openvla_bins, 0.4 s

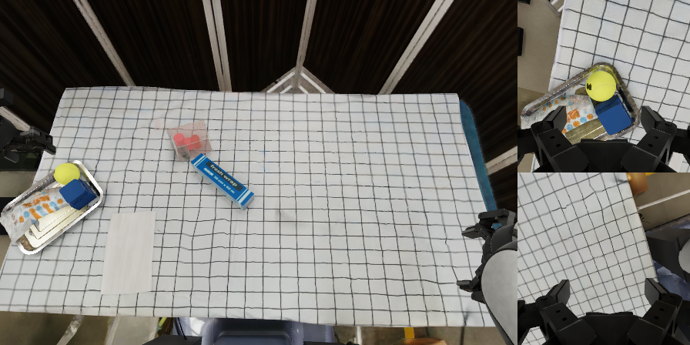R 371 155 523, -1 37 93, -34 87 -35, 85. L -567 -46 739, 1 34 94, 98 -21 7, 85. Camera 849, 0 -37 -93

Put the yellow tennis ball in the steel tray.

128 128 128 128 128 128 255 128 128 128 127 128 127 254
